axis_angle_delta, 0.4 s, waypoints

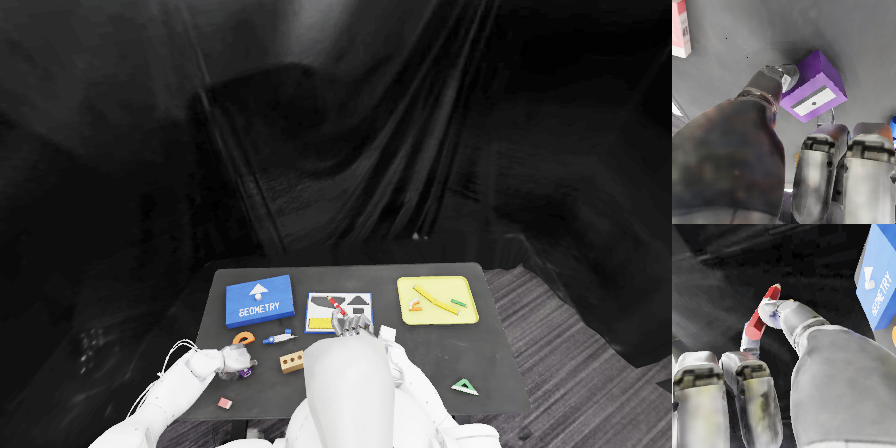R 421 10 290, 95 30 8, 23 -48 -85, 9, tips -40 -88 194, -40 -103 194, -22 -77 99, -3 -78 93, 16 -85 82. L 355 367 26, 15 9 -99, 62 -78 2, 31, tips -50 72 198, -50 113 197, -28 75 100, -8 77 94, 9 86 86. Camera -46 25 1231, 66 -2 -75, -7 -100 -3

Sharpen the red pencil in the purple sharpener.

right position: 0.0 0.0 0.0; gripper: 0.0; thumb: 0.0 0.1 0.0; index: 0.0 0.1 0.0
left position: 0.0 -0.1 -0.2; rotation: 0.64 -0.28 0.72 0.1; gripper: 0.0; thumb: 0.0 0.0 0.0; index: 0.0 0.0 0.0; ring: 0.0 0.0 0.0
